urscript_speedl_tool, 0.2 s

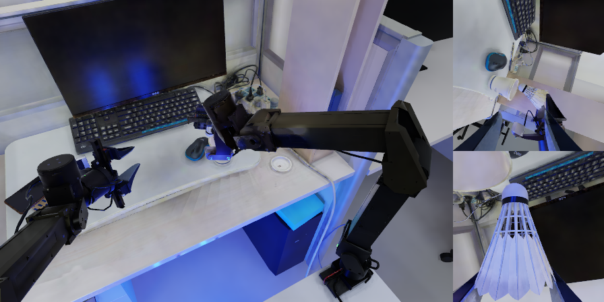R -30 497 620, -26 39 88, -95 -25 -17, 60. L -221 528 488, 45 23 86, -15 -93 33, 45. Camera 688, 0 72 70, 100 0 0

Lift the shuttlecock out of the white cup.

speedl(in_tool([0.075, 0.069, 0.008, -0.30, 0.34, 1.16]), a=5) # right
rq_move(86) # right
speedl(in_tool([0.000, 0.000, 0.000, 0.00, 0.00, 0.00]), a=5) # left
rq_move(127) # left
